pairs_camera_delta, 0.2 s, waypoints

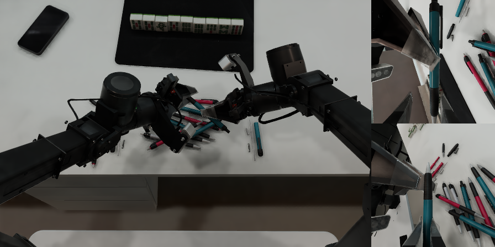R 51 -25 784, -89 20 41, 35 -26 90, 11. L 4 -59 781, 76 -28 58, -38 53 76, 32. Camera 850, 0 -37 -93

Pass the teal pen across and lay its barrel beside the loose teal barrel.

R: position x=+6 y=-1 z=+1 rotation rx=+11.5 ry=-3.5 rz=-2.8 grip=-11 | L: position x=+5 y=+7 z=-1 rotation rx=-1.2 ry=+1.5 rz=+11.7 grip=+1
